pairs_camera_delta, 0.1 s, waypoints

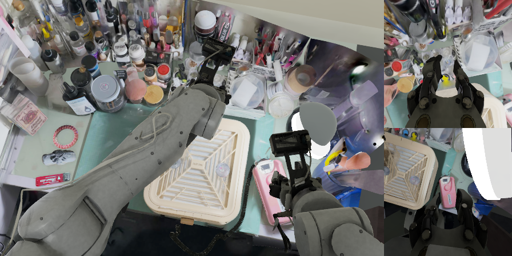R 194 95 884, -8 -28 96, 99 -14 4, 37. L 55 -101 1043, 20 -30 93, 92 38 -7, 25. Camera 1027, 0 -30 -95

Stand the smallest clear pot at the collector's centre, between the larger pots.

R: position x=+0 y=+1 z=+0 rotation rx=-0.1 ry=+0.0 rz=-0.1 grip=+1 | L: position x=+2 y=-1 z=+4 rotation rx=-0.2 ry=+0.1 rz=-0.1 grip=-1
